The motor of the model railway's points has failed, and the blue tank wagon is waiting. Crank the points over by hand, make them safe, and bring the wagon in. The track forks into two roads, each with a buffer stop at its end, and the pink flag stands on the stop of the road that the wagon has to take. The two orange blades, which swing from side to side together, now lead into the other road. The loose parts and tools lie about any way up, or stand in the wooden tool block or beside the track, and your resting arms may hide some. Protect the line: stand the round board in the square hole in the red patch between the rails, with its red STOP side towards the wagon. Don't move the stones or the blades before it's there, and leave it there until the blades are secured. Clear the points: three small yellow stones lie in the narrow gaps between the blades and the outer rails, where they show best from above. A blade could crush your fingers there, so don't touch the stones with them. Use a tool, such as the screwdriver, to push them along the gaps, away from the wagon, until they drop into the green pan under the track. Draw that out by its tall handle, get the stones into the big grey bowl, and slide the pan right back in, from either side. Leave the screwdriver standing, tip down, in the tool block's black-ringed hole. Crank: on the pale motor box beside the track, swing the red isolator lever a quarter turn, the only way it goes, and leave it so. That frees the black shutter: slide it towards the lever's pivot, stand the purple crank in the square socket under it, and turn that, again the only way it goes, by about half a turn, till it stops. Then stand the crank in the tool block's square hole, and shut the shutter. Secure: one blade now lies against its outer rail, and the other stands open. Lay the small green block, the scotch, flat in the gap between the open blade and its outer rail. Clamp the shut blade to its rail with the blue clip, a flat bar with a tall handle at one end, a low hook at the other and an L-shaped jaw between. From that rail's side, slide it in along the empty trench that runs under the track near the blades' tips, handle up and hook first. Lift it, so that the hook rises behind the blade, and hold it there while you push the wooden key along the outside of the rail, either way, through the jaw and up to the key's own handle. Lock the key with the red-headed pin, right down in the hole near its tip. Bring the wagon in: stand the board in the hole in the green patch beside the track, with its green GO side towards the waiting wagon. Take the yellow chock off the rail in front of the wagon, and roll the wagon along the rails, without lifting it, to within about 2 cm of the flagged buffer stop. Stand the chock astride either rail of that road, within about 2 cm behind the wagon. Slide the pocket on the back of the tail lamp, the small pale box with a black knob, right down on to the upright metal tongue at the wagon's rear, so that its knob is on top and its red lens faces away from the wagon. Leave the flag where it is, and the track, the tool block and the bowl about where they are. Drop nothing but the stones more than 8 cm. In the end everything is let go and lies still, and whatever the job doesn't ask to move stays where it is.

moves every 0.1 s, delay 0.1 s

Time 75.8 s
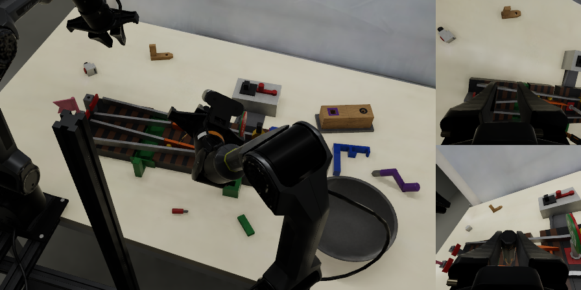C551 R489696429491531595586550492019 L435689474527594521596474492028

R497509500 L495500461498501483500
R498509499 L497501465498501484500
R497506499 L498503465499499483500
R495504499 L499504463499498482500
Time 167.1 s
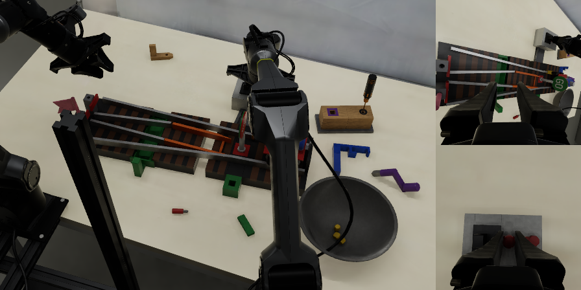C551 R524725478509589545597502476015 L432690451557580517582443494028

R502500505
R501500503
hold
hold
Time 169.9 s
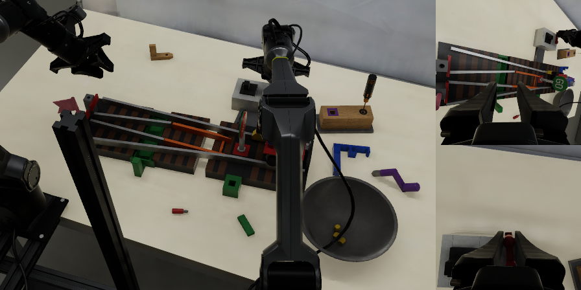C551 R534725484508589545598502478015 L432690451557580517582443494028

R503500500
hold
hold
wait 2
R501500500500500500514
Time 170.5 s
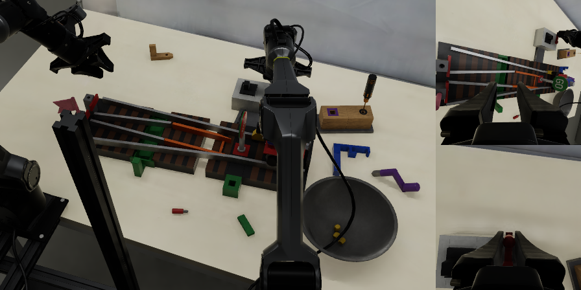C551 R535725484509589545597502478015 L432690451557580517582443494028

R501500500500500499514
R500499501500500499508
R497498501
R497498502
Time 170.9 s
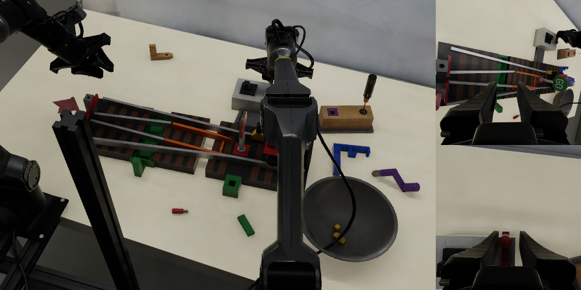C551 R536725483509589544597502476028 L432690451557580517582443494028

R497498502
R496491499
R496486495
R496482493
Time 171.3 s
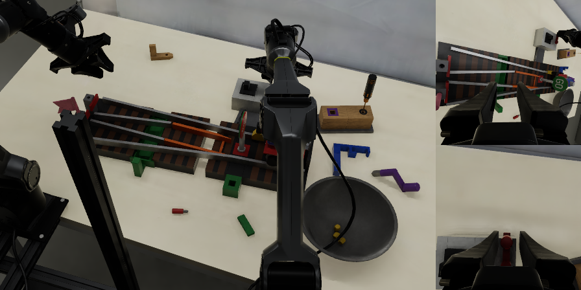C551 R535725484509589545597502477028 L432690451557580517582443494028

R497478491
R489477488
R481478485
R470484483
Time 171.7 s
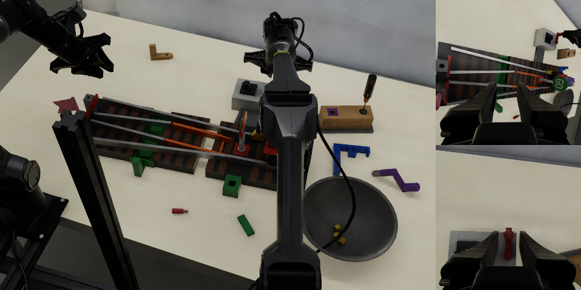C551 R533717481510589546597502477028 L432690451557580517582443494028

R461490483
R466494486
R467504491500500501500
R467512495
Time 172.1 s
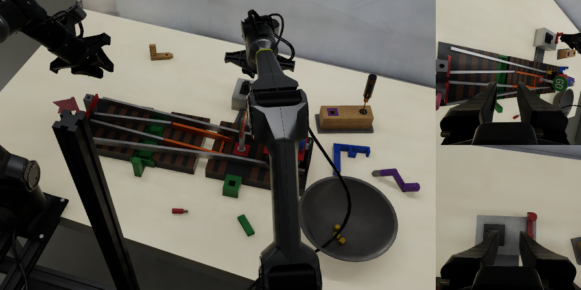C551 R520715477509589544597501478028 L432690451557580517582443494028

R473513498
R485516504
R495520508
R503522509
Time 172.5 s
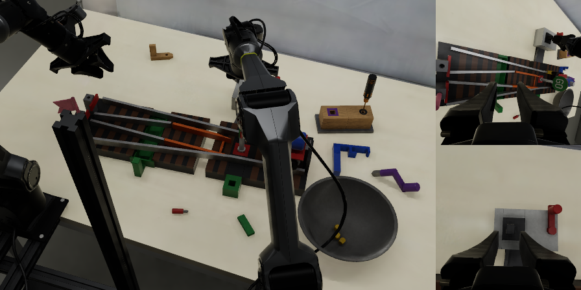C551 R513718476509589545597502478028 L432690451557580517582443494028

R505519510
R505513509
R505508508
R504504505501501500495
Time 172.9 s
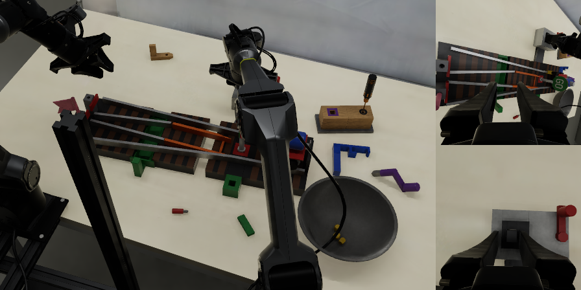C551 R514725478509589544597501477028 L432690451557580517582443494028

R503501504501500500495
R503500503501500500494
R503500503
R503500503
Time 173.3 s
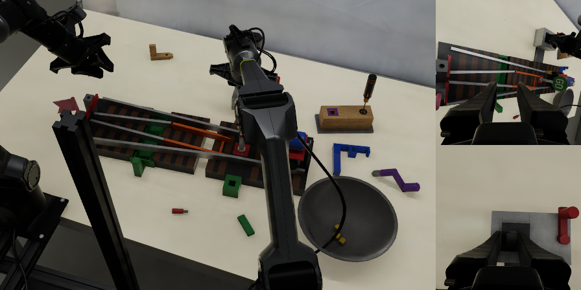C551 R514726479509589544597501477020 L432690451557580517582443494028

R503500503
R502500502
hold
R500500500500500500495
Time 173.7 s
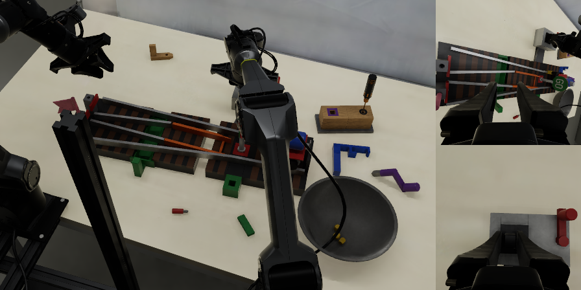C551 R514726480509589545597502477020 L432690451557580517582443494028

R500500500500500500495
R500500500500500500491
R500500500500500500493
hold
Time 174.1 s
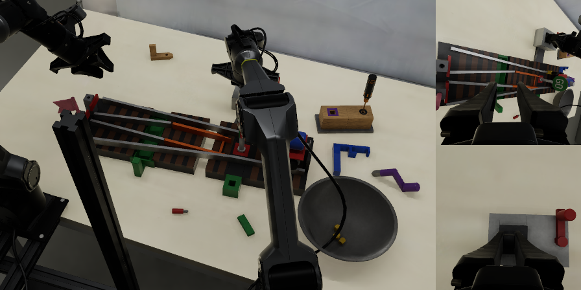C551 R515726480509589545597502477014 L432690451557580517582443494028

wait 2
R506499499500500500505
R512499497
R512499497
R515499497
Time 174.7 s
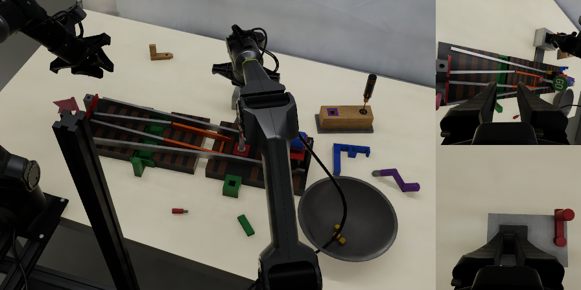C551 R516726479509589545597502477014 L432690451557580517582443494028

R515499496
R516499496
R513499497
R512499497
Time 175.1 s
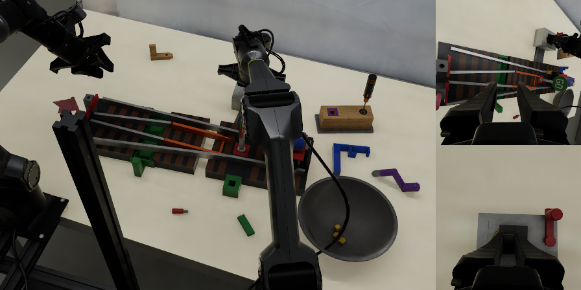C551 R519726478509589545597502477014 L432690451557580517582443494028

R512499497
R513499497
R513499497
R512499497
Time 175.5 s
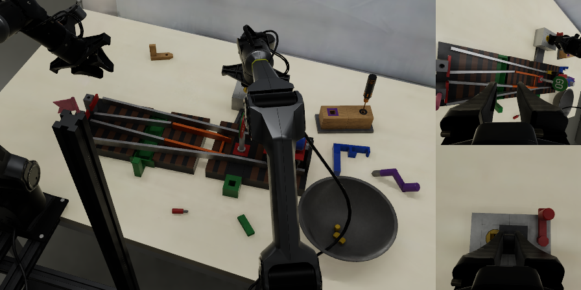C551 R522726478509589545597502477014 L432690451557580517582443494028

R509499498
R507499498
R505499499
R505499499
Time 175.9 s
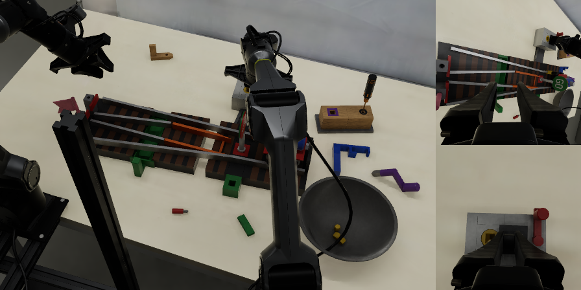C551 R523726478509589545597502477014 L432690451557580517582443494028

R505499499
R505499499
R504499499
R502499499
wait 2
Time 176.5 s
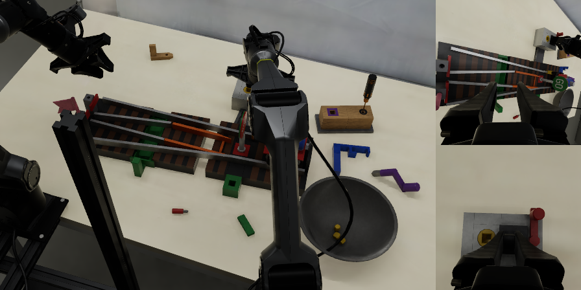C551 R524726477509589545597502477014 L432690451557580517582443494028

hold
R500500500500500500514
R500500500500500500513
R500500500500500500508
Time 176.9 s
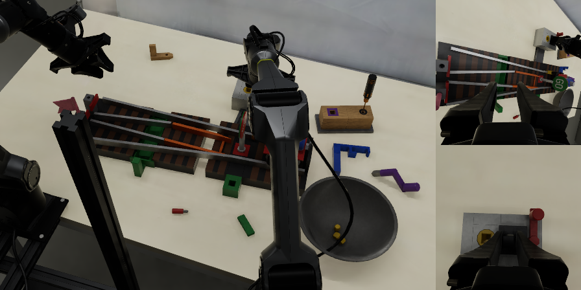C551 R525725477509589545597502477026 L432690451557580517582443494028

R497500499
R496500499
R497500500
R496493498
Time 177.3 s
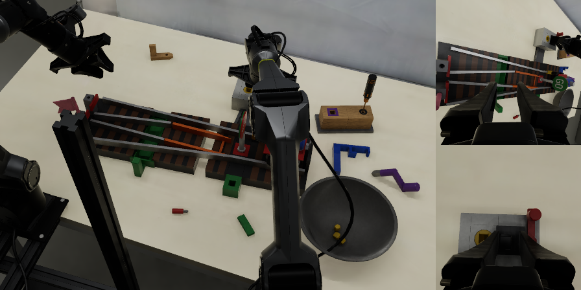C551 R525726477509589545597502477027 L432690451557580517582443494028

R495487495
R496482492
R496481491
R504482484497506502500
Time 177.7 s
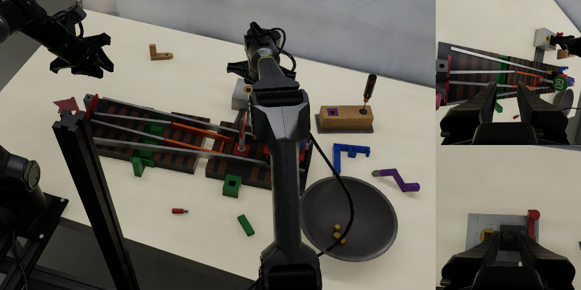C551 R524721477509588547597502478027 L432690451557580517582443494028

R512483477496511504500
R519490473495517507500
R524496473495521508500
R525503474495523509500
